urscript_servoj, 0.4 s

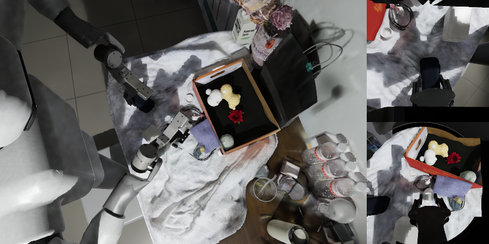R joints -11 11 -38 -112 16 48 -18, 362 16 73, 65 35 -68, 46 -89 -2, 39. L joints -66 76 112 -125 -56 40 -1, 247 212 45, 14 -28 -95, -87 -50 2, 59. Camera 267 -220 969, 11 27 -96, 92 -39 0
servoj([-0.2007, 0.1995, -0.6556, -1.9539, 0.2773, 0.8298, -0.3161]) # right
rq_move(117) # right
servoj([-1.1587, 1.3315, 1.9551, -2.1770, -0.9840, 0.7013, -0.0170]) # left
rq_move(49) # left

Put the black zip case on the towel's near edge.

servoj([-0.2244, 0.2136, -0.6454, -2.0093, 0.2803, 0.8558, -0.3256]) # right
rq_move(255) # right
servoj([-1.1513, 1.3156, 1.9599, -2.1710, -0.9873, 0.7081, 0.0041]) # left
rq_move(0) # left
